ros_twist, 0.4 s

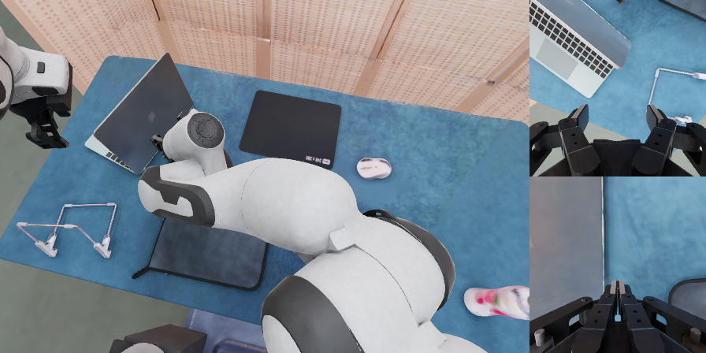R 528 362 63, 15 55 -82, -20 -80 -57, 1. L 456 510 259, 3 14 -99, -92 -38 -9, 66. Camera 228 12 786, 38 9 -92, 23 -97 0

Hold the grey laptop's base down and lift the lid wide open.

right_twist: {linear: {x: 0.001, y: -0.001, z: -0.001}, angular: {x: 0.00, y: 0.00, z: 0.00}}
right_gripper: {position: 0.000}
left_twist: {linear: {x: 0.001, y: 0.000, z: 0.002}, angular: {x: -0.01, y: 0.00, z: -0.01}}
left_gripper: {position: 0.066}
